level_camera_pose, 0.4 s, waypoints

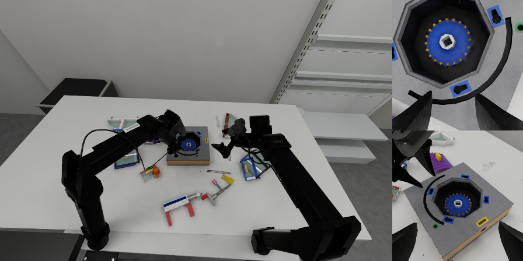R 115 536 407, -69 54 48, 57 0 82, 87. L -78 629 440, 27 90 33, 39 22 -89, 43. Camera 739, 3 77 64, 100 -3 0
R529634352431554548557500582087 L481657360527590533539522411043

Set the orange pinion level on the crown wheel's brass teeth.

R529634352431554548557500582088 L474651353524592531494534406044
